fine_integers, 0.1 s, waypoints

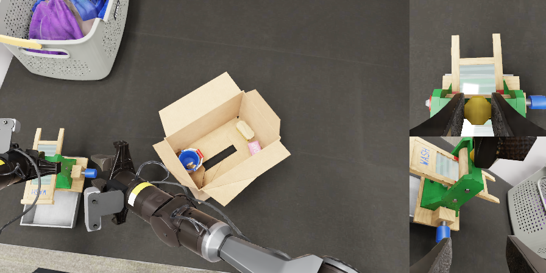R 254 219 168, 40 78 -47, 77 -1 63, 46. L 266 356 167, 49 3 -87, 6 -100 -1, 22. Camera 85 -12 854, 36 4 -93, 12 -99 0
25354,21949,16780,-14963,-20929,-15246,4635,26635,35602,16668,-30151,-840,-7975,2189

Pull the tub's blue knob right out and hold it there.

25184,22910,9081,-15030,-22446,-15295,4562,26727,35546,16378,-30220,-1065,-7907,1122
